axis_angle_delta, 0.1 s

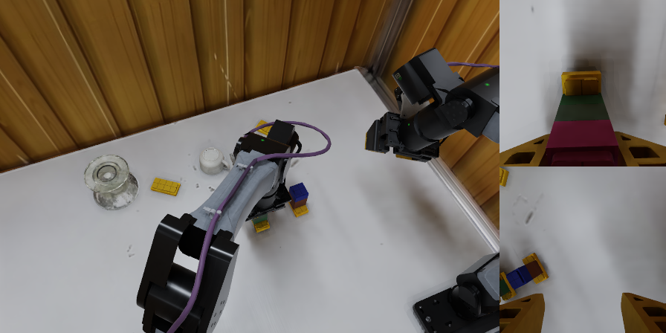R 295 -252 193, 34 7 -94, -45 -87 -22, 49. L 320 3 59, 9 1 -100, 1 -100 -1, 32. Camera 5 145 803, 49 -19 -85, -36 -93 0

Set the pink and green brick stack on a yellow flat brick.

left position: 0.1 0.1 -0.4; rotation: -0.40 -0.33 -0.86 0.6; gripper: 0.0
